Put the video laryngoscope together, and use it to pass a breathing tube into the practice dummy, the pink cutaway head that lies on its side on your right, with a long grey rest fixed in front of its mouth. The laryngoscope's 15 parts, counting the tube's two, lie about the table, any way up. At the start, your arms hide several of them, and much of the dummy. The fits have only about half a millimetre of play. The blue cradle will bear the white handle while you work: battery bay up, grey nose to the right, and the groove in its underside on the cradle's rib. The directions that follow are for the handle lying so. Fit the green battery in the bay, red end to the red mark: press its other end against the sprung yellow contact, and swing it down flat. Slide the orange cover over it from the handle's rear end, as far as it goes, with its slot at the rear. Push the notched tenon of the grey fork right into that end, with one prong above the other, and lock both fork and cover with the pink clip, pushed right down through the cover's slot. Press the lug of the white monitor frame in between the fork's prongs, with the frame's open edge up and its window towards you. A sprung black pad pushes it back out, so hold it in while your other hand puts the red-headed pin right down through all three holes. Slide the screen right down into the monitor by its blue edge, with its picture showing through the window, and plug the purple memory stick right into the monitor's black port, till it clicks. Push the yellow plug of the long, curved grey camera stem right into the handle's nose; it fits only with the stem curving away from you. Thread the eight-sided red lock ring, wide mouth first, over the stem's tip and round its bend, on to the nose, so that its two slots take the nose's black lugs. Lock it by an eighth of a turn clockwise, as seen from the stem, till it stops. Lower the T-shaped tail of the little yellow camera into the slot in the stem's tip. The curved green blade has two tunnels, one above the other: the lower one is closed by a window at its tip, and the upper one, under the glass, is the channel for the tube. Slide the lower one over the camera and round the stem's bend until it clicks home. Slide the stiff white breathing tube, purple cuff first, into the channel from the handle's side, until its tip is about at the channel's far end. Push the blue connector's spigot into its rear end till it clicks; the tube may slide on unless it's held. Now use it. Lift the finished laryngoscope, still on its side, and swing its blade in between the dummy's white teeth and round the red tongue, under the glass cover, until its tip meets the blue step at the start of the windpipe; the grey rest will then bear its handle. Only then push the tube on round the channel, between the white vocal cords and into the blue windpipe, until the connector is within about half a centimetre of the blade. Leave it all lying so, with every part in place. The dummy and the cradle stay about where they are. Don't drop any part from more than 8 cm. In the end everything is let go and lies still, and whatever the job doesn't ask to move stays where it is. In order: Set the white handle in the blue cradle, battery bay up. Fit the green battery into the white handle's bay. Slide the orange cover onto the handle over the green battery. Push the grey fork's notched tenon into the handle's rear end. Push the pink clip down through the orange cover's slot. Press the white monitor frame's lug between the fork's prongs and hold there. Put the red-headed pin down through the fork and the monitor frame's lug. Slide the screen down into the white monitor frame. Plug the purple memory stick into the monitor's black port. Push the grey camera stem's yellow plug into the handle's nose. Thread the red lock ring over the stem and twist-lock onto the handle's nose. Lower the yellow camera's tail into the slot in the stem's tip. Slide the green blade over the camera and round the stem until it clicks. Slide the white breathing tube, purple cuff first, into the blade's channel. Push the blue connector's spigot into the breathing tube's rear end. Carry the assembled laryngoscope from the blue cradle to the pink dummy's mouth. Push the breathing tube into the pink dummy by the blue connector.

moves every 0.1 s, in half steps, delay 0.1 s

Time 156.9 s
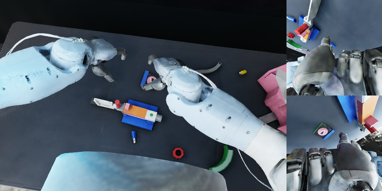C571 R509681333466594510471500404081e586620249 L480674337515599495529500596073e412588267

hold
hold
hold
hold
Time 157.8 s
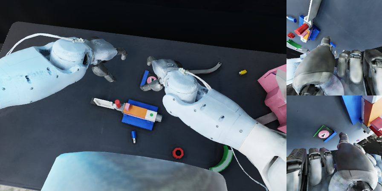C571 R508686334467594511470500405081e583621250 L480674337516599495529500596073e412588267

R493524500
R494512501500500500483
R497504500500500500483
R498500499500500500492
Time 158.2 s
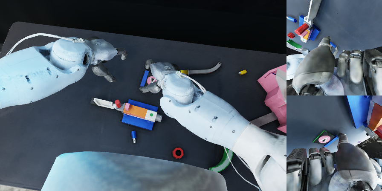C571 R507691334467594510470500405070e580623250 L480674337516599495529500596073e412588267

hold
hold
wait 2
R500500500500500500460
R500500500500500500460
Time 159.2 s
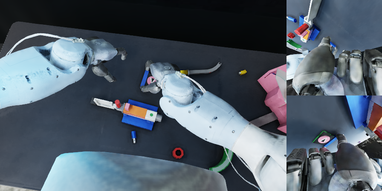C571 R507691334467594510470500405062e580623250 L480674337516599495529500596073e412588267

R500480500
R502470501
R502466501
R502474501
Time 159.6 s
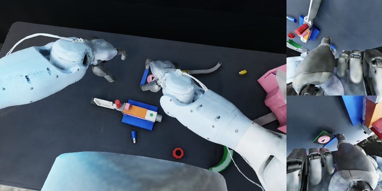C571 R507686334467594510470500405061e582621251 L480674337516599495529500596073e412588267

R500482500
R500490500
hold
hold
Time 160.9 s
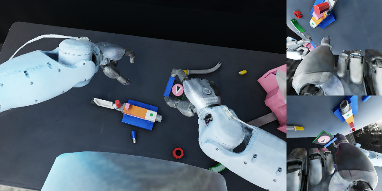C571 R528663314454580540466526409061e611611226 L492668330535591479506520598072e411589267

R548462456520502507490 L564470458462458474477
R534474468514502505490 L564470458462458474481
R516486485508500503490 L564470458462460474475
R505498496 L564468458462460474484e511494506
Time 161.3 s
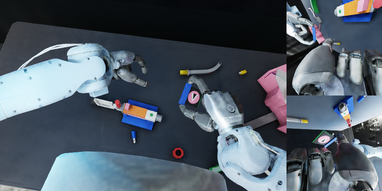C571 R537655306450571550464535414061e618604215 L505661322560574470484549586042e411592266

L565468457462460474494e513486510
L564466461464460475500
L559472462466464479500
L551476466469468482500
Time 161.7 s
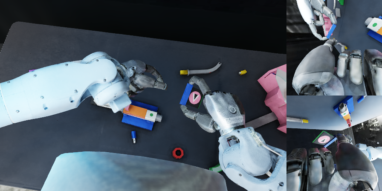C571 R537655305450571550464536414061e618603214 L519654313581552473473574562029e413592267

L538482476478476486500e512492507
L526488482486484489500e511486508
L513492492494492495500
Re499508494 L504498498
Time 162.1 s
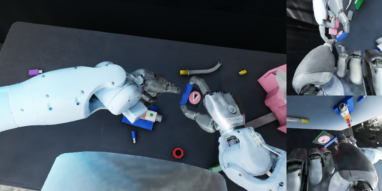C571 R537655305450571550464536414061e618603214 L526650309589540480472585546029e416592268

Re500508493
hold
hold
hold
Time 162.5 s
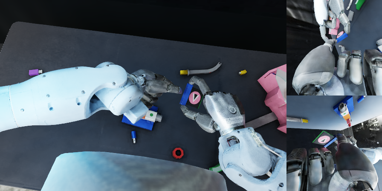C571 R537655305450571550464536414061e618604213 L526650309589540480472585545029e416592269

L519510494502500501500
L540518490
L540518490503502500500
L533514492e538478516
L518508496500502500484e526472512
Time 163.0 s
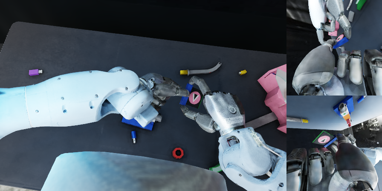C571 R537655305450571550464536414061e618604213 L533653307589540480472584546029e421593270

L506498502502502501484
L499500502500500500495
hold
hold
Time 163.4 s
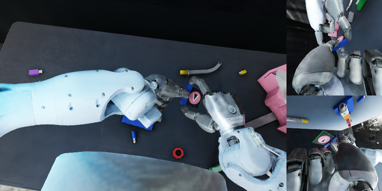C571 R537655305450571550464536414061e618604213 L535654307589541480472584547013e424590272

hold
hold
L500500500500500500487
L500500500500500500487
L500500500500500500492
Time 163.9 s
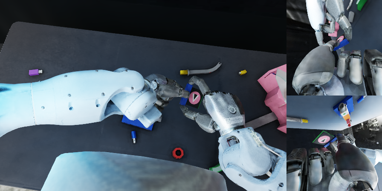C571 R537655305450571550464536414061e618604213 L535653307589541480472584547010e424590271

L500500500500500500492
L500502500500500500492
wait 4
R500500500500500500516
R500500500500500500516
R500500500500500500515
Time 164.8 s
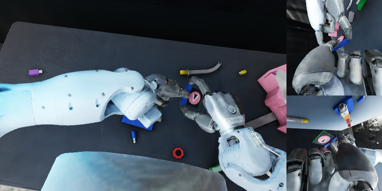C571 R537655305450571550464536414066e618604213 L535654307589540480472584547010e424590271

hold
hold
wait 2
R504492495
R510484490
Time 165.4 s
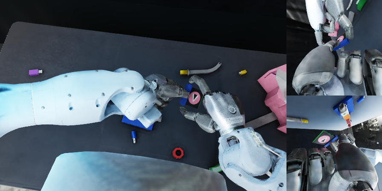C571 R537655305450571550464536414072e618604213 L534654307589540480472584547010e424590271

R515480486
R516478485
R513482490
R509488492
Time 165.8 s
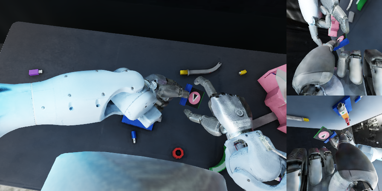C571 R540651302450571550464536414072e620600210 L534654307589540480472584547010e424590271

R504494495
hold
hold
hold
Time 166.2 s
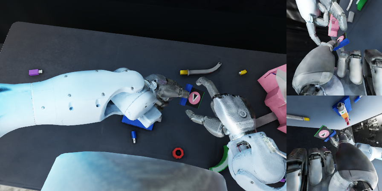C571 R540650302450571550464536414072e620598209 L534654307589540480472584547010e424589271

L477488500508510509493
L457476500516518515493
R490498493484506511500 L432466507529528522493
R478496486469512522500 L415464506534538528493e472388487
R467492478454518535500 L408472509536538529493e479384482
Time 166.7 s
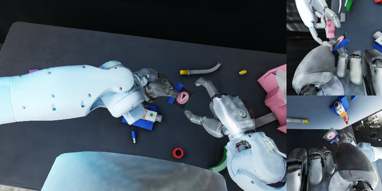C571 R540650301448571548461530413072e620598209 L526650306581553474471574560010e419582271

R456492472441524545500 L408482509537540530493
R453492469438524546500 L408500506536540532493
R452490471438524546500 L410506507536538529493
R452490477437526543500e492430574 L409510504536538529493e495434474
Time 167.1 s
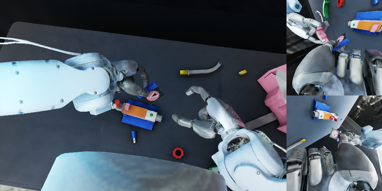C571 R530649294430567526446474420072e620597213 L504647308554579471481545587010e414561265

R448492476428532549500e487448568 L411510505536540529493e502434474
R442498477426534552500e484474558 L412508507537540530493
R440504477427532550500 L410512503534538531493
R438510483432532547500 L415516503533536530493
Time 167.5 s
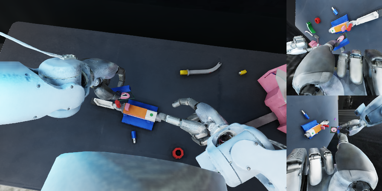C571 R519648289414549514450425457072e617590225 L485650308526595483502517598010e412551260

R438514489438530546500 L421520505531536526493
R437520490439530544500e473524545 L443536502521526518493
R435524493437532543500e469526544 L464548501513516512493
R434526495439532541500 L484550498506506505493
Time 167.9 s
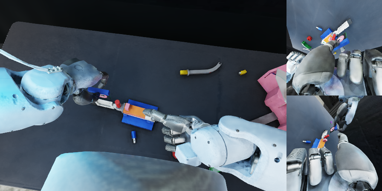C571 R506652286405524518477403509072e612596233 L471657309508600498522500598010e412548258

R432528494439532541500 L496544499
R432528494437532543500 L498524499
R432528494437532543500 L500508500
R432526494439532544500e460562510 Le510494503
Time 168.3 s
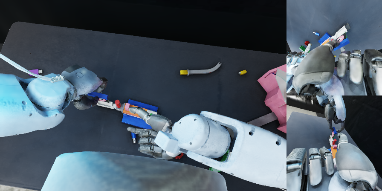C571 R491657285407506535515417554072e605608238 L469664308507600500523499597010e413552261

R432526494439532544500e458562506 Le512492501
R431526495437532543500
R431526495437532543500
R434528495440532543500
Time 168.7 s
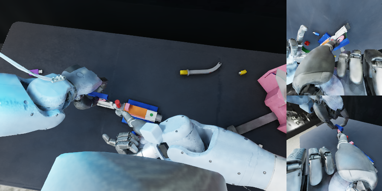C571 R477662284417498556552460575072e596622238 L469664309506600500523498597010e415551262

R437530497441532541500
R443534509448528536500
R450538517453524532500
R469544534469516522500
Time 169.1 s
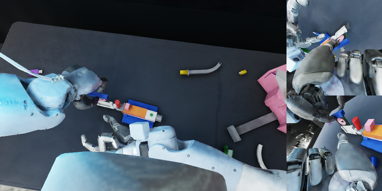C571 R464669286432504573573509568072e584635235 L469664309506600500523498597010e415551262

R487550548486508512500
R496542542495504504500
R500530533
R500514517
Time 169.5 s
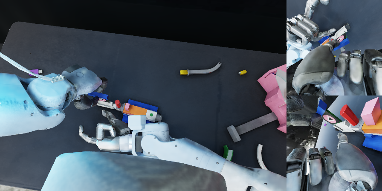C571 R462678294436508577576522561073e576639235 L469664309507600500523498597010e415551262

R498502503
hold
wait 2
L500506500
L503512500
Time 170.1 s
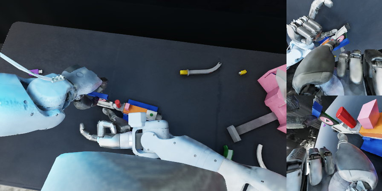C571 R462679296436508577576521561073e575639236 L470664309507600500523498597010e415551262

L503514500
L502510501
L500506500
hold
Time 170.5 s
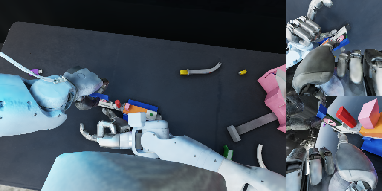C571 R462679296436508577576521561073e575639236 L470666309507600500523499597010e415553263

hold
hold
L500514500
L501526498
L502532497
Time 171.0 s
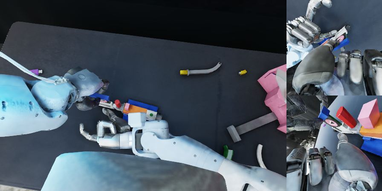C571 R462679296436507577576521561073e575639236 L470668309507600500523498597010e416554264

L501532498
L501530498
L503528500
L503522500
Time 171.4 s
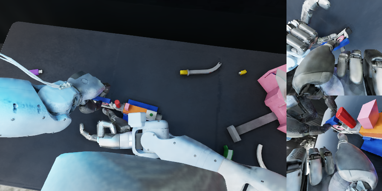C571 R462679296436507577576521561073e575639236 L470675309507600500523498597010e418559266

L501518498e518508509
L501510498e515502506
hold
hold
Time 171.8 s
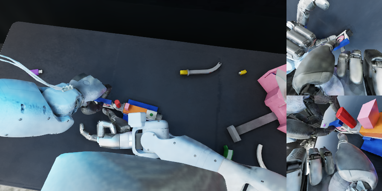C571 R462679296436507577576521561073e575639236 L471677309507600500523498597009e420561268

hold
L498500499500500500516
L498500499500500500516
L500500500500500500512
hold
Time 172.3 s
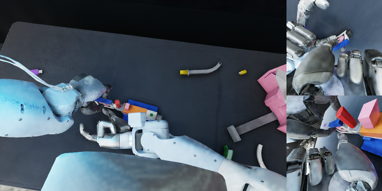C571 R462679296436507577576521561073e575639236 L470677309507600500523498597020e420560268

hold
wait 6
L498484499
L498468499
L485454506502498501500
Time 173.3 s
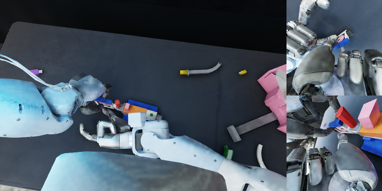C571 R462679296436507577576521561073e575639236 L470675308507600500523498597021e419559267

L473448512500496503500
L440464530501490508500
L409482544500484513500
L395496549499482514505
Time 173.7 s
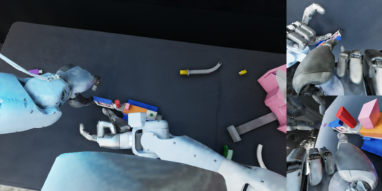C571 R462679296436507577576521561073e575639236 L464667311503600501520498598021e416552263

L397504550500484513505
L399512547500484513507
L398516546499484514505
L398518546499484514507
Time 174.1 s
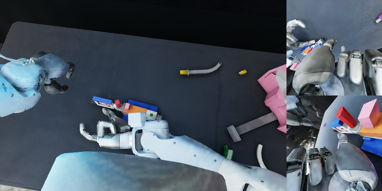C571 R462679296436507577576521561073e575639236 L439668324491600501506500600028e412553261

L398520546500484513506
L399526544500484513505
L401532545498484513500
L414536538499486512500
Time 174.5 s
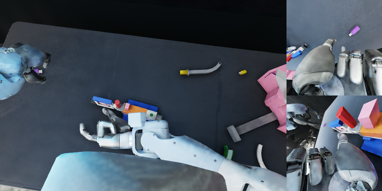C571 R462679296436507577576521561073e575639236 L417673334481598499494499600034e410560263

L426536532500488510500
L446528522500492507500
L462520517498494506500
L483510510
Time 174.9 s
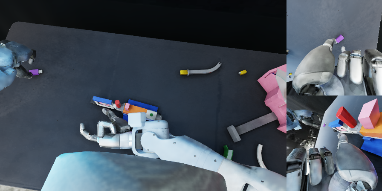C571 R462679296436507577576521561073e575639236 L403679340475597497486499599034e411569266

L497504500
hold
hold
L498510499
L497520500
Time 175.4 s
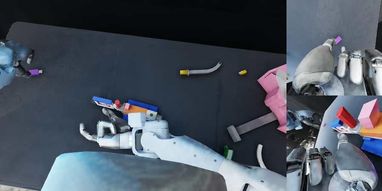C571 R462679296436507577576521561073e575639236 L402680341474596497485499599034e411571266

L496532499
L496540499
L496536499
L498526499
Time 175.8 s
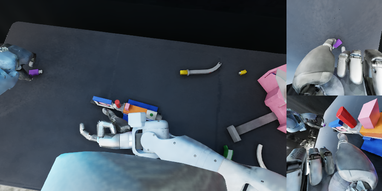C571 R462679296436507577576521561073e575639236 L400687341474596497485500599034e412576267

L500516500501500498484
L500510500501500498484
L500504500500500500473
L500502500500500500482
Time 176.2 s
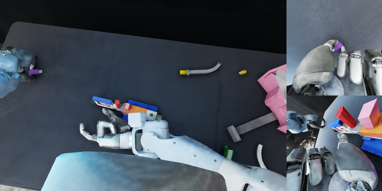C571 R462679296436507577576521561073e575639236 L400690341474597497485499599017e412579268

L500500500500500500488
L500500500500500500488
L500500500500500500488
L500490500
L500478500
L499470502
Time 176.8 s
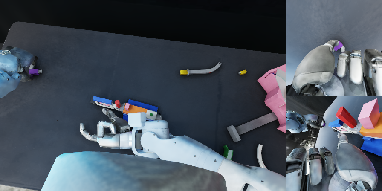C571 R462679296436507577576521561073e575639236 L401689341475597497485499599015e412579268

L499466502
L497472500
L497480500
L498490499
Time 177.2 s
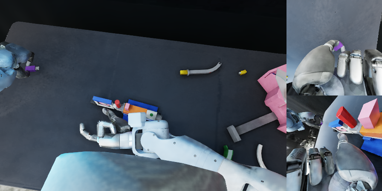C571 R462679296436507577576521561073e575639236 L400683341475597497485499599015e411573267

hold
hold
hold
R490500500491504508500
R483498500481510516500
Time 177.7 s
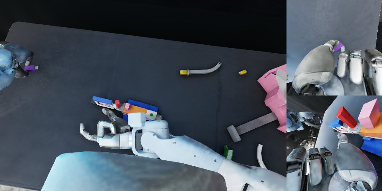C571 R462679296436507577576521561073e575639236 L400682341475597497485499599015e411572266

R475498496473516520500 L524502488500506500490
R471498498470518523500 L545504477500510497490
R477498498477514518500 L573504463501516496490
R484500498483510512500 L591506453500520497490
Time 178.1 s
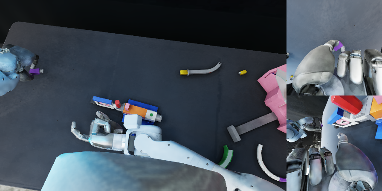C571 R457679295443513581577542548073e569643233 L405683338475597498489500599015e411571266

R493500500491506506500 L597504451500522497490
L597504451501520496490
L599506449501520496490
L599506449501522496490
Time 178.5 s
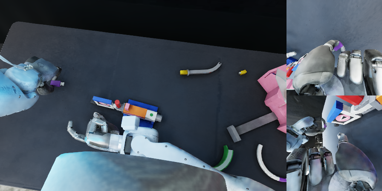C571 R455678295446516582577550541073e567645231 L427684326478597502506500600015e416565267

Re496506489 L587504455501520496490
Re496506489 L577504461500516497490
L557504471501512498490
L541502479501510498490
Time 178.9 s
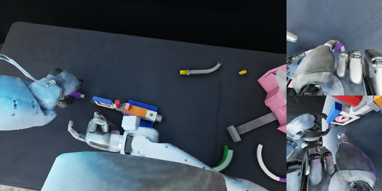C571 R455679296446517583577550540073e567645230 L444685317481598505519499598014e421563269

L520500490e521496506
L507500498e516496505
hold
hold
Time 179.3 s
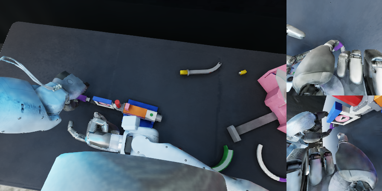C571 R455679295446517583577550540073e567645230 L448685315481598506522499598014e425562270

hold
L508498499503498500490
L514498495506498502490
L514498495
L511498498
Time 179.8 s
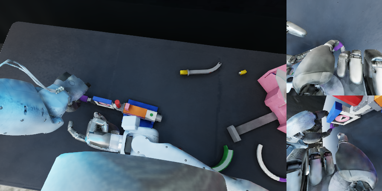C571 R455679295446517582577550540073e567645230 L450685314480598508521497598014e426562270

L506500499e520496503
Le518496503
hold
hold
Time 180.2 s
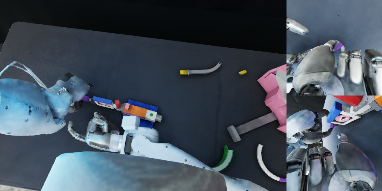C571 R455679295446517582577550540073e567645230 L451685314480598508521496598014e429561271

hold
L506498499
L512498497
L512500497
L512500497
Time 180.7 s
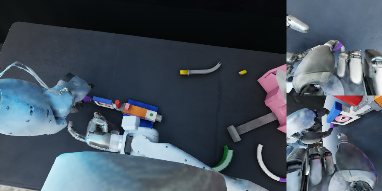C571 R455679295446517582577550540073e567645230 L452685313480598508521496598014e429561271

L507500498e520496503
Le519496502
hold
hold
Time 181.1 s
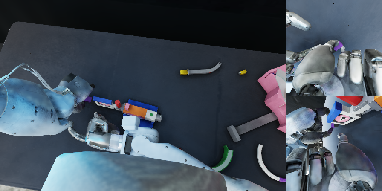C571 R455679295446517582577550540073e567645230 L453685313480598508521496598014e432561271

hold
L503500500500502497517
L501500498500502497517
L500500500500500500515
hold
